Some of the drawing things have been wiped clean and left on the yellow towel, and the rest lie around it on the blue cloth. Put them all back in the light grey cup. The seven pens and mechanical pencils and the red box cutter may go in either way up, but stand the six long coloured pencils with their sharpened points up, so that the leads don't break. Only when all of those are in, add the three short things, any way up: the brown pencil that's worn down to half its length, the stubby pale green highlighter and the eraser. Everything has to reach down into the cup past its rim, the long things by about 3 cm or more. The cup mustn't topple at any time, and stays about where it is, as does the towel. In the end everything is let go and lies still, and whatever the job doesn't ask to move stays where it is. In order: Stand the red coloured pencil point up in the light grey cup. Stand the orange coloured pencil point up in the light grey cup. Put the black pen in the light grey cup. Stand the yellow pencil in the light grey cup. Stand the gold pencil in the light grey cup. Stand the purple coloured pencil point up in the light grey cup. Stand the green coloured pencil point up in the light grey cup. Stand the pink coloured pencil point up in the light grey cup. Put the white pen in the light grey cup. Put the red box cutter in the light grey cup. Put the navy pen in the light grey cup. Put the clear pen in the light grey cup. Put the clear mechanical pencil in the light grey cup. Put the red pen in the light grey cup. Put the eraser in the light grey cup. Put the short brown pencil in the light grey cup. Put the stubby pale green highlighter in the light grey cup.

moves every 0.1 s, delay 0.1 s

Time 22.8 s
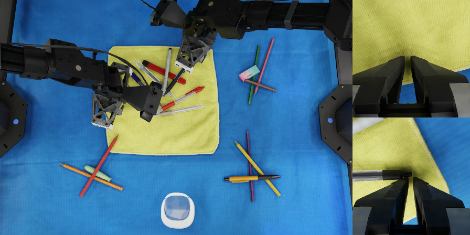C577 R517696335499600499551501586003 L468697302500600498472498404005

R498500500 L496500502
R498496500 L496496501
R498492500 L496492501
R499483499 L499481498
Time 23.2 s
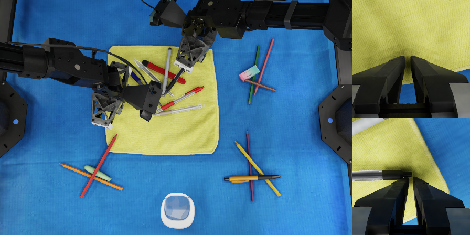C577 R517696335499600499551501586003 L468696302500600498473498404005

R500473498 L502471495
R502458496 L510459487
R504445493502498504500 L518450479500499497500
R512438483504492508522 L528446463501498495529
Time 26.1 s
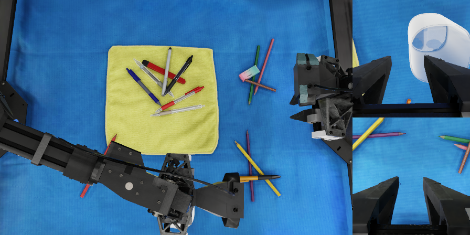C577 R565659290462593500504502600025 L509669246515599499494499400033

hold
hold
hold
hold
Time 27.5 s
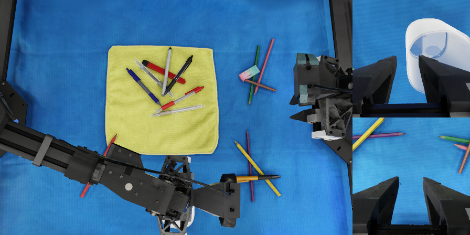C577 R565659290462593500504502600025 L509675245518598497494498400021

L496516501501500503500
L496515501501500503500
L495514501501500504500
L495514501501500504500
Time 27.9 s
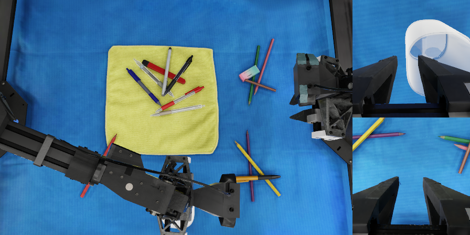C577 R565659290462593500504502600025 L509675245518598497494498400020

L495514502502500503500
L497510501
L498507501
L499503500
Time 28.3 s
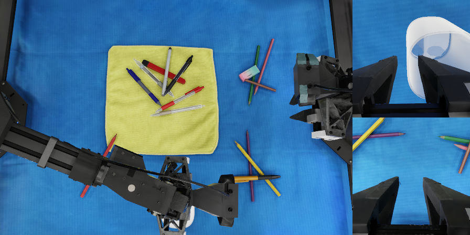C577 R565659290462593500504502600025 L508678246515599499494499400020

hold
hold
hold
L500500500500500500485
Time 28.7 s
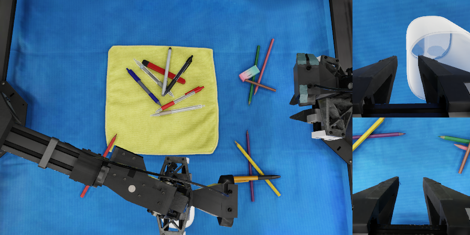C577 R565659290462593500504502600025 L508679246515599499494500400020

L500500500500500500485
L500500500500500500493
hold
hold
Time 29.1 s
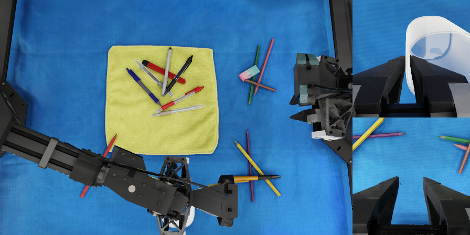C577 R565659290462593500504502600025 L508679246515599499494500400004

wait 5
L500500501
L500500501500498500500
L499500504500496500500
L499499506500494500500
L499499510500492500500
L498499512500490501500
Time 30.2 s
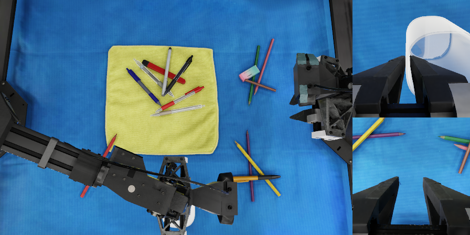C577 R565659290462593500504502600025 L508679246516599499500499400004

L497499513500489501500
L498500516501489501500
L499499516501490500500
L498500516501491500500
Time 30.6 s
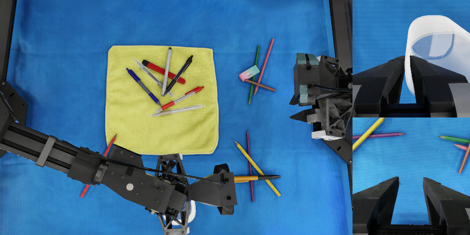C577 R565659290462593500504502600025 L507679248515599501512499401004

L499500514501493501500
L500499511500495501500
L500499509501497500500
L500499509
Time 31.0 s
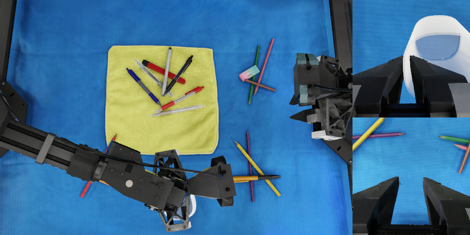C577 R565659290462593500504502600025 L507679250515599502517499401003

L500499509
L500499508
L501499508
L500499507
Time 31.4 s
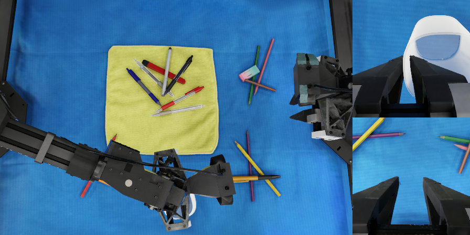C577 R565659290462593500504502600025 L506679250515599503518500402003

L501499505
L501499502
hold
hold
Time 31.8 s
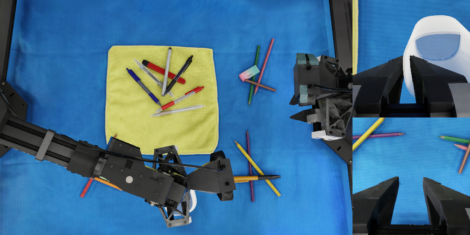C577 R565659290462593500504502600025 L506679252515599503519500402003

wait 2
L500498499499500500496
L500497499
L500498499
L500497498
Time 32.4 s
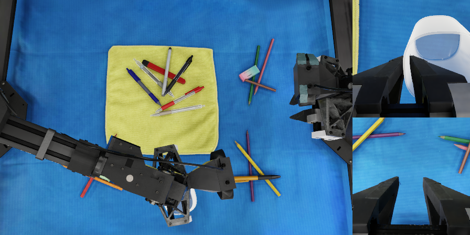C577 R565659290462593500504502600025 L507679253514599503519500402003

L500497497
L500497497
L500497497
L500497497
L500497497
L500497497
L500497497
L500498497
L500499497
L500499497
